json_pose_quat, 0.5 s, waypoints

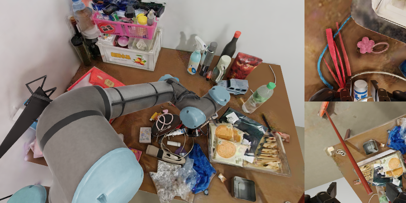R 372 -372 434, 47 -1 -88, 3 100 1, 87. L 575 48 20, -20 17 -96, -65 -76 0, 38. Camera 231 5 809, 42 30 -86, 58 -81 0
{"right": {"position": [0.372, -0.372, 0.434], "rotation": [0.240, 0.016, 0.971, 0.000], "gripper": 0.087}, "left": {"position": [0.575, 0.048, 0.020], "rotation": [0.044, -0.929, 0.345, 0.125], "gripper": 0.038}}

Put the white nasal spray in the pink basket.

{"right": {"gripper": 0.088}, "left": {"position": [0.573, 0.050, 0.021], "rotation": [0.044, -0.929, 0.346, 0.124]}}
